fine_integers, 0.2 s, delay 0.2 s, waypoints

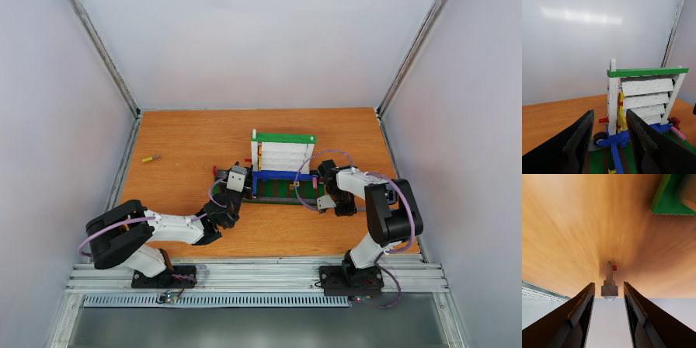R 234 -333 29, 0 -48 -88, 100 0 0, 37. L 287 44 227, 96 -27 4, -27 -96 -2, 43. Camera -173 -9 944, 52 0 -85, 0 -100 0
23427,-33344,2925,19426,19321,-4963,3714,28721,4361,22668,20376,-2953,21266,4307

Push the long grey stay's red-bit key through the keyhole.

23465,-33255,2967,19373,19299,-4791,3281,28729,4409,22685,20430,-2886,21211,4336
